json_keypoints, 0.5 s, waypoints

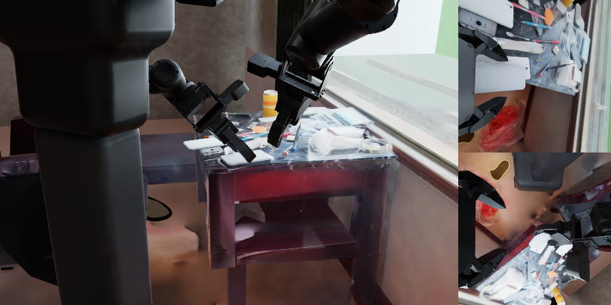R 325 -277 129, 30 35 -89, 95 -7 29, 94. L 421 -140 25, 50 -41 -77, -63 -78 0, 87. Camera -676 -669 484, 83 44 -34, 47 -88 0
{"right": {"points": [288.9, -319.1, 235.0, 269.9, -272.6, 112.0, 379.1, -281.0, 145.1]}, "left": {"points": [361.2, -91.1, 117.3, 387.6, -181.3, 25.6, 454.6, -98.2, 25.2]}}

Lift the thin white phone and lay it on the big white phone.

{"right": {"points": [302.6, -302.5, 228.4, 267.6, -287.7, 101.1, 374.1, -255.0, 126.9]}, "left": {"points": [362.8, -89.5, 117.1, 398.7, -167.9, 25.3, 446.9, -108.2, 25.2]}}
